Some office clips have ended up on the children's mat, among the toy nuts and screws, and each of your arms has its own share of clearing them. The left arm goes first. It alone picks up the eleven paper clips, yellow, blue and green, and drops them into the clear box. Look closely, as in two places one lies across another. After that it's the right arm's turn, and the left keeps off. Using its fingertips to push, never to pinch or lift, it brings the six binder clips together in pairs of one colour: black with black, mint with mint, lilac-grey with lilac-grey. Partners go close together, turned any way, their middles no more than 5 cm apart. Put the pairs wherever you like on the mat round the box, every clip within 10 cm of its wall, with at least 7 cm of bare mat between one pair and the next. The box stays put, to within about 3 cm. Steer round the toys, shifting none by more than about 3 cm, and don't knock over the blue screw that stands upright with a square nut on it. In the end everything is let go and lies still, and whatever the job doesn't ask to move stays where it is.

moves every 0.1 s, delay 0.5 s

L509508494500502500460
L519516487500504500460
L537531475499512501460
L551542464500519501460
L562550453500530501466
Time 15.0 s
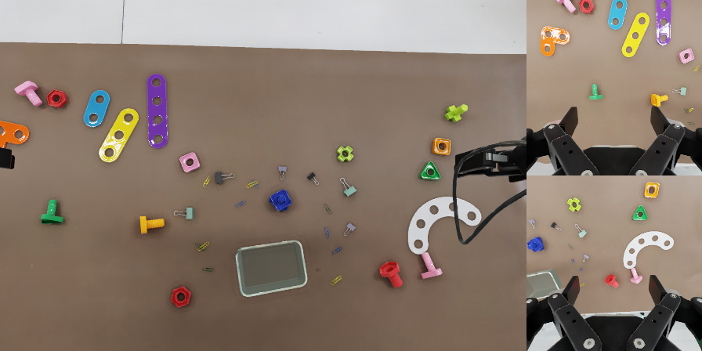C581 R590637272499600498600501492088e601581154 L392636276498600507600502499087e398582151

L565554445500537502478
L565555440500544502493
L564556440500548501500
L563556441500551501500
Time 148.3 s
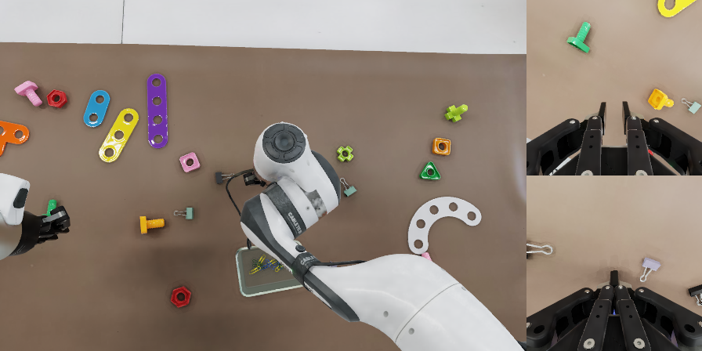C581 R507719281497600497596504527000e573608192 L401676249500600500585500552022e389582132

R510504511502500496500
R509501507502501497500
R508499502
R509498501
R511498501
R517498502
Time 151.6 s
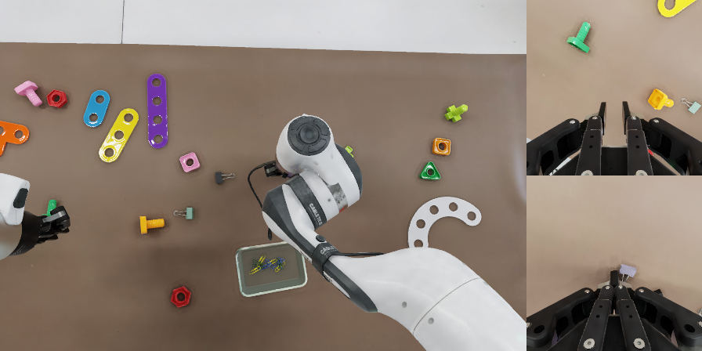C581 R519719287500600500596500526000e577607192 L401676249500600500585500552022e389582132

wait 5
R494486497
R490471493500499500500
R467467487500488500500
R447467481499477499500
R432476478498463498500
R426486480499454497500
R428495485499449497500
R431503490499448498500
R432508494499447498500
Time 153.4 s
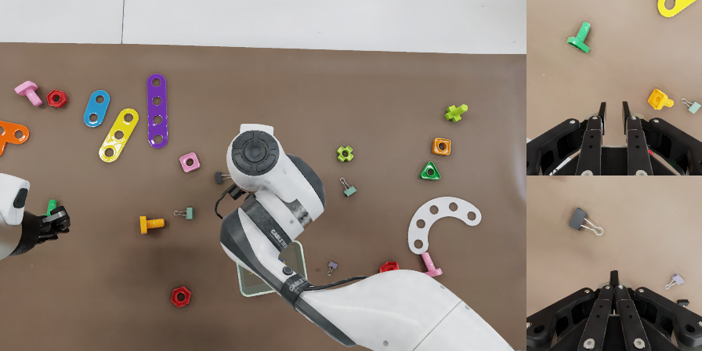C581 R492706276499600501566500575000e570609190 L401676249500600500585500552022e389582132

R443533493500479499500
R464537497500490499500
R480535499499495498500
R491525502
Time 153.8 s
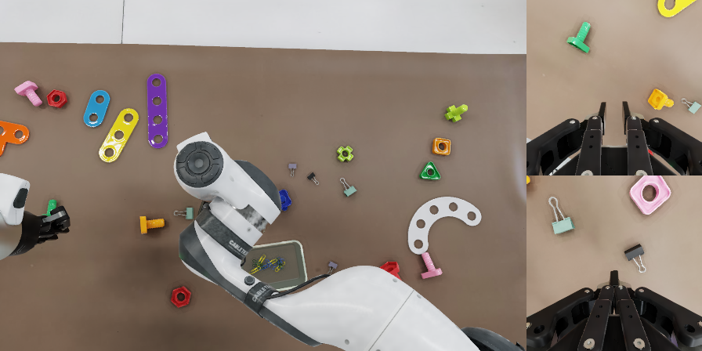C581 R471707271499600500518500598000e561619193 L401676249500600500585500552022e389582132

R496516502
R498508501
R499504500
R499503499
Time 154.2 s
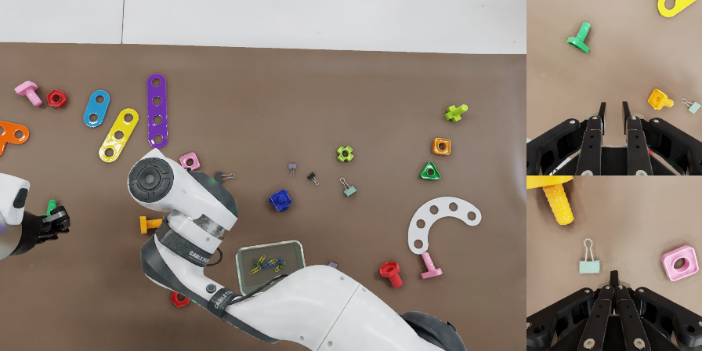C581 R457717268499600500500500600000e552633194 L401676249500600500585500552022e389582132

R499503499
R499504498
R499505498
R500503497
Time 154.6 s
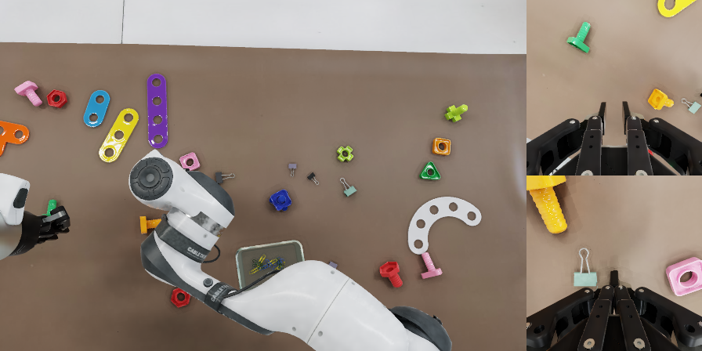C581 R456719269498600499500501600000e550636194 L401676249500600500585500552022e389582132

R502500496
R503498493500501500500
R504496490500502501500
R505497484500508500500
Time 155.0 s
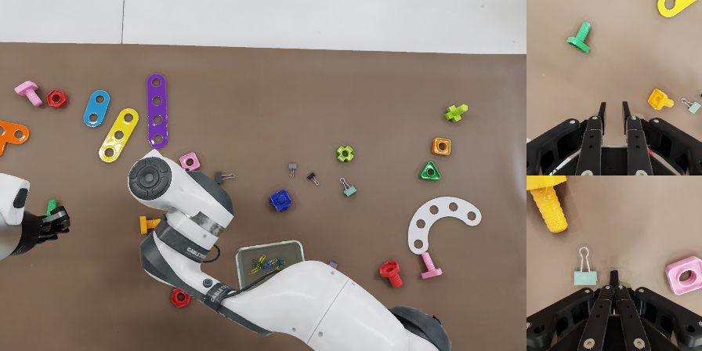C581 R457719268500600499500501600000e550636194 L401676249500600500585500552022e389582132

R507496479501513500500
R508495474501518500500
R510494471501521500500
R511494470500522500500
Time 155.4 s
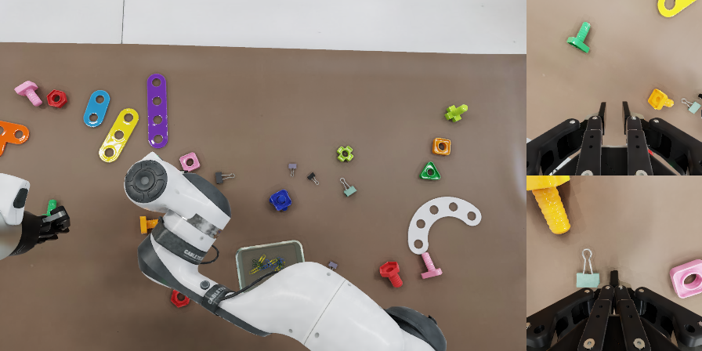C581 R456720267500600499499501600000e550636193 L401676249500600500585500552022e389582132

R511494469500523500500
R510495470500522501500
R508496470500521501500
R506496471499515501500
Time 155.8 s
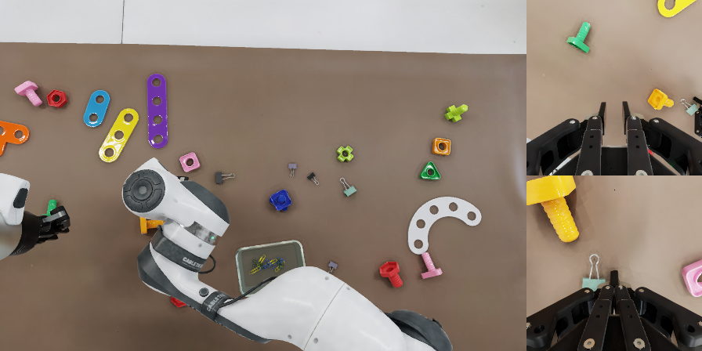C581 R455720262500600500512500599000e550633192 L401676249500600500585500552022e389582132

R504496472499510501500
R504496476499507501500
R504496480499506501500
R503499488499505501500
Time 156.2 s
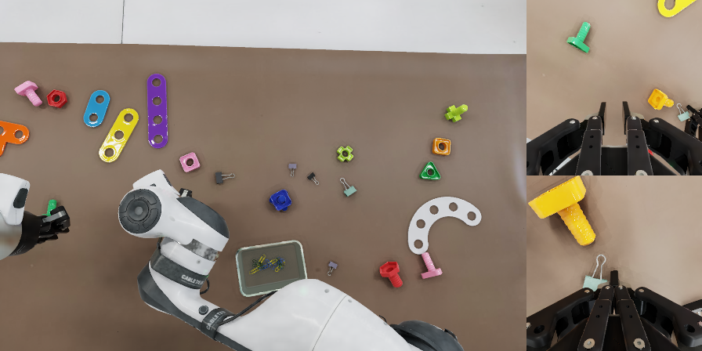C581 R455720255501600501530499595000e552626190 L401676249500600500585500552022e389582132

R502501496499505502500
R504501499499505502500
R504500500499505502500
R503500499499505502500
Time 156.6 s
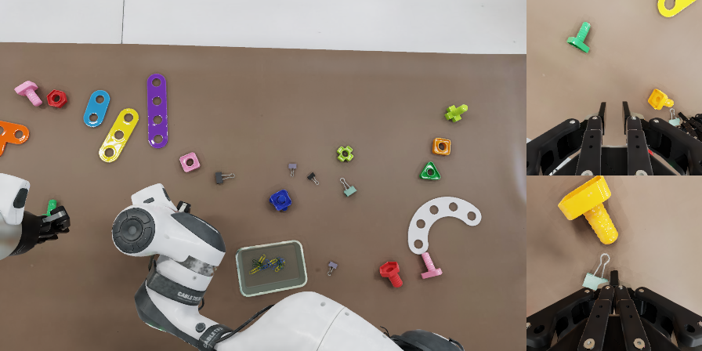C581 R453719248502600500535499594000e552623188 L401676249500600500585500552022e389582132

R503500498499505502500
R502500498499505502500
R502500498499504502500
R503499498499503502500
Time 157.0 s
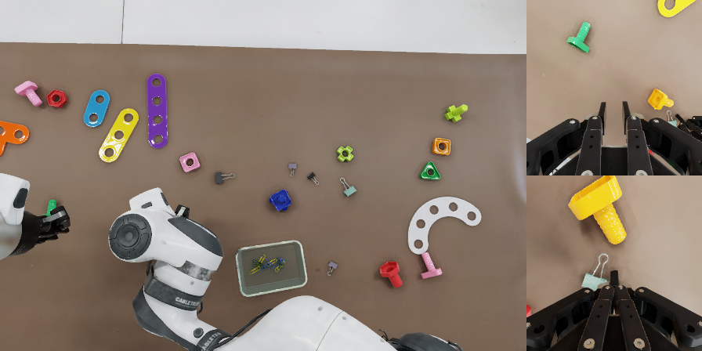C581 R453720248502600501535499594000e551623187 L401676249500600500585500552022e389582132

R504499497
R505497497
R504497497
R503497498
